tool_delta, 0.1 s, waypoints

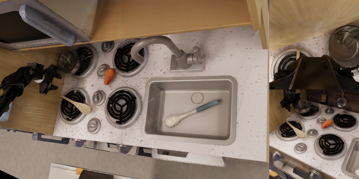R -640 613 294, -27 95 17, 45 -3 89, 29. Camera 767, -46 84 30, 88 48 0

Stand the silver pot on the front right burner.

R521538522498519503501
